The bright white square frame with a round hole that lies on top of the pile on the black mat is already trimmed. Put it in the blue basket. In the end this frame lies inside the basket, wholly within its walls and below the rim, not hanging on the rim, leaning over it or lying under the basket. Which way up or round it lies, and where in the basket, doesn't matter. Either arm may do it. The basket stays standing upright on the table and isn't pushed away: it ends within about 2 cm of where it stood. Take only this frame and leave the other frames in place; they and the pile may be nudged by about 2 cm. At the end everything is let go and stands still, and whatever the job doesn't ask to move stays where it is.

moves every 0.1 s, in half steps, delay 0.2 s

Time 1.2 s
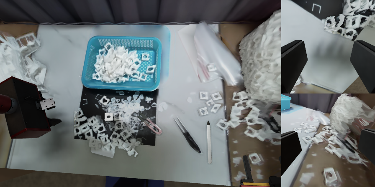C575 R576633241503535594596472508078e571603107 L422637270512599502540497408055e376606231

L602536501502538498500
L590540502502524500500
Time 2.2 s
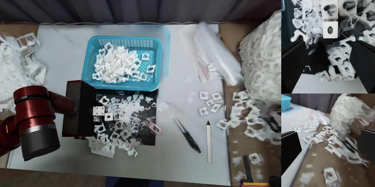C575 R576633241503535594596472508078e571603107 L452648271514599501503501400053e391599232

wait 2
L512508499
L526518499500498500500
L532536497
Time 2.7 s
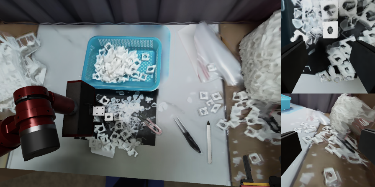C575 R576633241503535594596472508078e571603107 L453648271515599501503500400053e392599232

L534552496498496500500
L520544495
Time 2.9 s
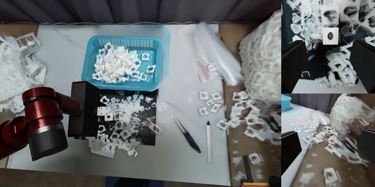C575 R576633241503535594596472508078e571603107 L456651271515599501504501400053e394598231

L508528496
L502514498500500500460
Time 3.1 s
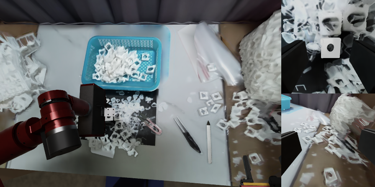C575 R576633241503535594596472508078e571603107 L459657270515599501505500400053e396598231

L500504500500500500460
L500502500500500500464
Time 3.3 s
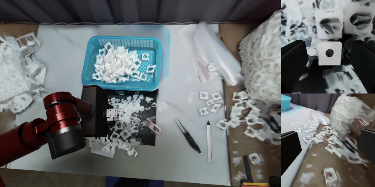C575 R576633241503535594596472508078e571603107 L460659270515599501505500400045e396598230

L500500500500500500474e508504492
L500500500500500500474e506504492
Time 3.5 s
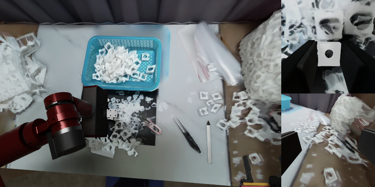C575 R576633241503535594596472508078e571603107 L460659270515599501505500400026e396598230

L502502496500500500474
hold
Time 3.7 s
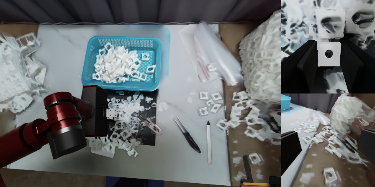C575 R576633241503535594596472508078e571603107 L460659270515599501505500400026e397599229

hold
hold
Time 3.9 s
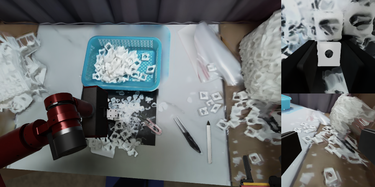C575 R576633241503535594596472508078e571603107 L460659270515599501505500400026e397599229

hold
L500488502
L500474502
L504446508502486492490
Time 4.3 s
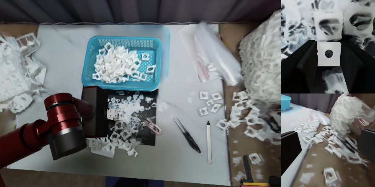C575 R576633241503535594596472508078e571603107 L460659270514599501505500400027e397599229

L509426514501470484490
L517428521503460480490
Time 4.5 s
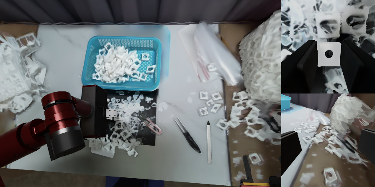C575 R576633241503535594596472508078e571603107 L460655270515599501508500400027e397598230

L523432529505454476490
L519454525501468484490
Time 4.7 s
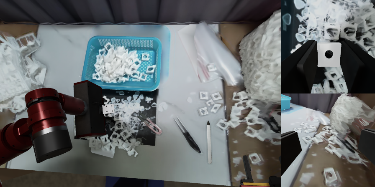C575 R576633241503535594596472508078e571603107 L461647272522598505521500402027e396599229

L513476519500484492490e499486512
L507486512502494496490e494492510
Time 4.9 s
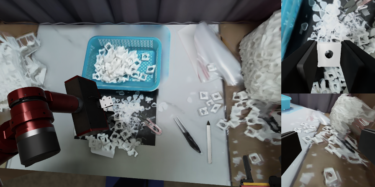C575 R576633241503535594596472508078e571603107 L464640275528595510536499407027e397599229

L496498506
L498500502
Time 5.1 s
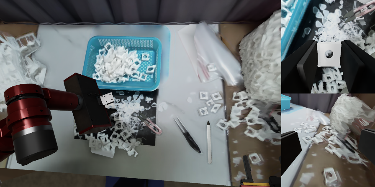C575 R576633241503535594596472508078e571603107 L466638276530595511540498408027e396598230

hold
hold
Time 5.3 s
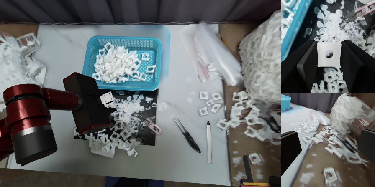C575 R576633241503535594596472508078e571603107 L465638277530595511540498408027e396598230

hold
hold
hold
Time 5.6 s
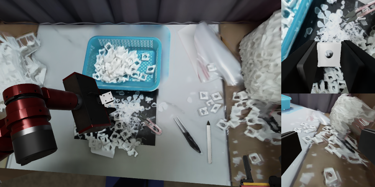C575 R576633241503535594596472508078e571603107 L465638277530595511540498408027e396598230

hold
L509498512500494498490
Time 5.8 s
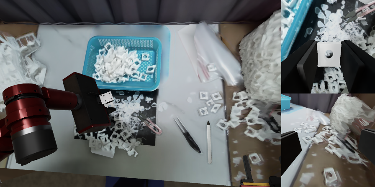C575 R576633241503535594596472508078e571603107 L465638277530595512540498409027e396598230

L517494523502486494490
L530490543503468482490
L541490556505452472490
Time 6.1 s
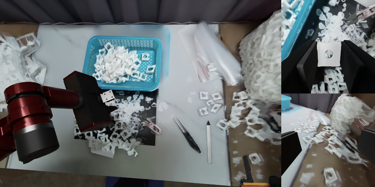C575 R576633241503535594596472508078e571603107 L467638279531594513544498410027e397597230

L540496554505448470490e496514490
L538500550505448470490e494516490
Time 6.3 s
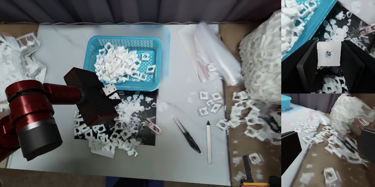C575 R576633241503535594596472508078e571603107 L471636285537591520557495418027e398598229

L532510553505448472490
L536516550505448470490
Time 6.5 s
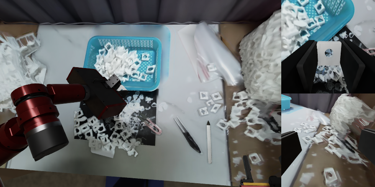C575 R576633241503535594596472508078e571603107 L475635291543585531572488431027e398599228

L542536552503454472490
L547554556503460476490e524480501
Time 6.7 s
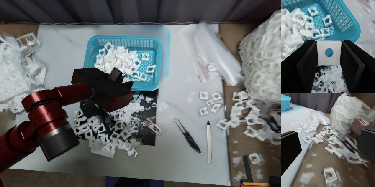C575 R576633241503535594596472508078e571603107 L479636298545579542583481447027e400601225

L532562541502478490490e515466521
L517564527
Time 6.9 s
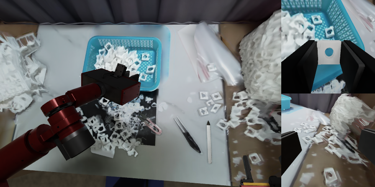C575 R576633241503535594596472508078e571603107 L484641304546573551588471462027e402601223

L509544518
L502526508
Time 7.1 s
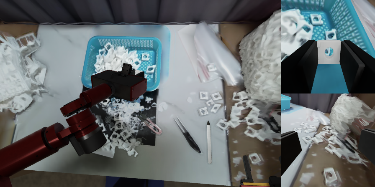C575 R576633241503535594596472508078e571603107 L488648308545571554589469467027e404597225

L500514504
hold
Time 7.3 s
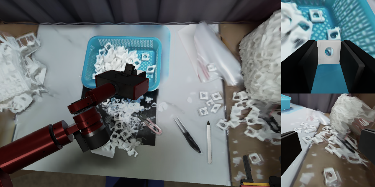C575 R576633241503535594596472508078e571603107 L488652309544572554589470467026e406594227

hold
hold
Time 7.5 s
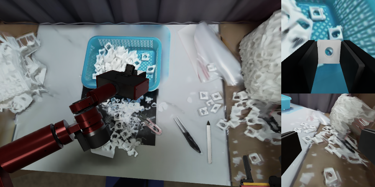C575 R576633241503535594596472508078e571603107 L488653310544572554589470467027e406593227

L500498500500500500516
L500498500500500500516
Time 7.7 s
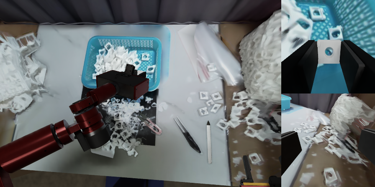C575 R576633241503535594596472508078e571603107 L488653310544572554589470467027e406593227

L500488498500500500510
L498476496
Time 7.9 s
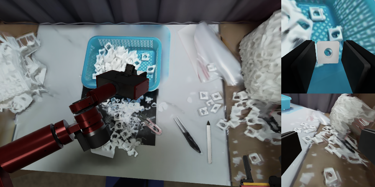C575 R576633241503535594596472508078e571603107 L488653310544572554589470467037e406593227

L492450490500500498507e472518507
L487428485500500498507e466520510
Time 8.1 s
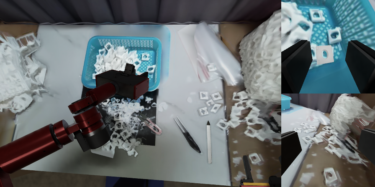C575 R576633241503535594596472508078e571603107 L488651310544572554590470467043e405594227

L479426481500502500528
L479426475500502500527
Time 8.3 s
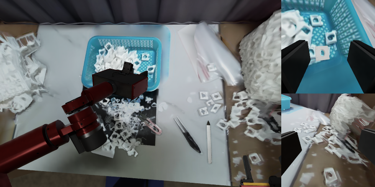C575 R576633241503535594596472508078e571603107 L487644308544572554589469467049e403596227

L483450481502500500512
L489472486
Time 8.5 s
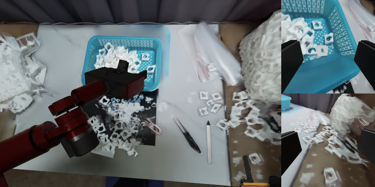C575 R576633241503535594596472508078e571603107 L485636306544572553589470467071e400598228

L496488492
hold
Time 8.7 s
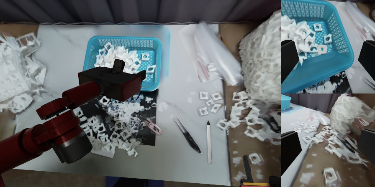C575 R576633241503535594596472508078e571603107 L483631304544572554589470467077e399599228

hold
hold
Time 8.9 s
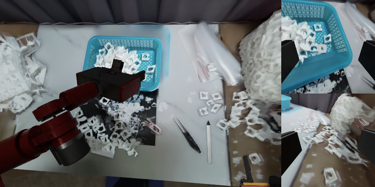C575 R576633241503535594596472508078e571603107 L483630303544572554589470467077e398599228

hold
hold
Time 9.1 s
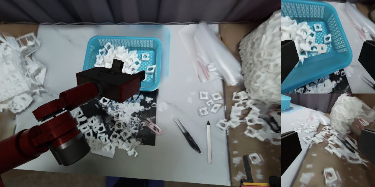C575 R576633241503535594596472508078e571603107 L483630303544572554589470467077e398599228

hold
hold
